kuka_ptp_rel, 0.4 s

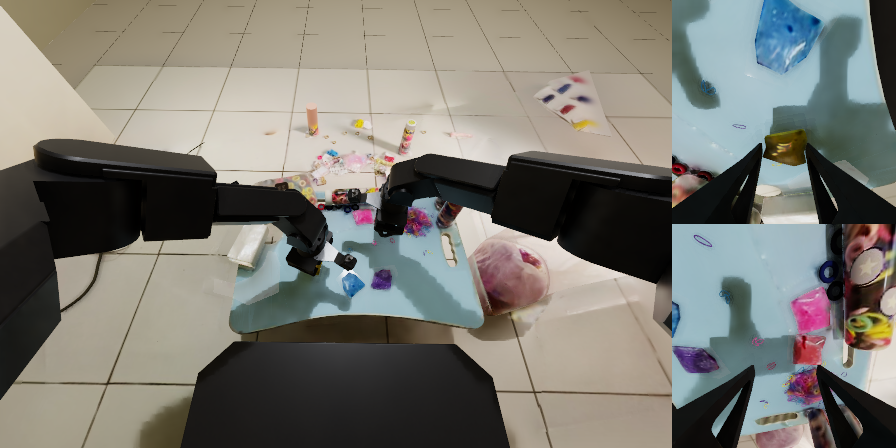R joints -55 19 89 -57 -45 31 53, 583 -103 56, 6 4 -100, 98 -17 6, 71. L joints 58 -18 -106 71 32 -40 -44, 480 78 34, 0 -1 -100, -91 42 0, 50. Torso joints 268. Base. Camera 220 23 646, 52 0 -86, 1 -100 1

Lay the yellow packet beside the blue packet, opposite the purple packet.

R: PTP_REL {A1 -1.10, A2 -8.73, A3 0.52, A4 21.38, A5 -0.57, A6 9.16, A7 -6.95}
R: GRIP(72.6)
L: PTP_REL {A1 -4.09, A2 1.38, A3 0.66, A4 4.07, A5 1.93, A6 5.93, A7 -5.67}
L: GRIP(47.1)
SET_base({forward 0.0, left 0.0, turn_left 0.05})
